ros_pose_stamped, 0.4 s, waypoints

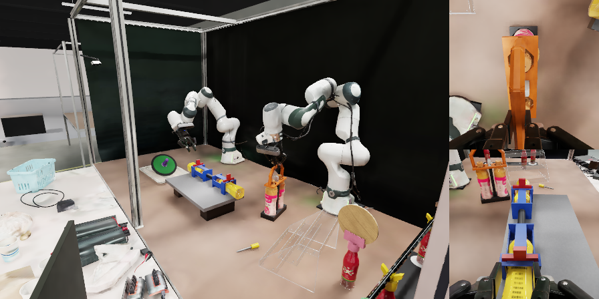R 508 -257 271, -4 79 -61, 100 5 0, 41. L 310 339 287, -30 -11 -95, 33 -94 0, 17. Camera 1284 1222 755, -56 -78 -28, -82 58 0
right_pose: {position: {x: 0.5082, y: -0.2570, z: 0.2707}, orientation: {x: -0.617, y: -0.650, z: -0.306, w: 0.320}}
right_gripper: {position: 0.0410}
left_pose: {position: {x: 0.3099, y: 0.3391, z: 0.2869}, orientation: {x: 0.973, y: 0.164, z: -0.161, w: 0.028}}
left_gripper: {position: 0.0167}

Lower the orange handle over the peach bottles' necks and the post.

right_pose: {position: {x: 0.5083, y: -0.2568, z: 0.2709}, orientation: {x: -0.617, y: -0.650, z: -0.306, w: 0.320}}
right_gripper: {position: 0.0412}
left_pose: {position: {x: 0.3103, y: 0.3389, z: 0.2868}, orientation: {x: 0.973, y: 0.164, z: -0.161, w: 0.027}}
left_gripper: {position: 0.0033}
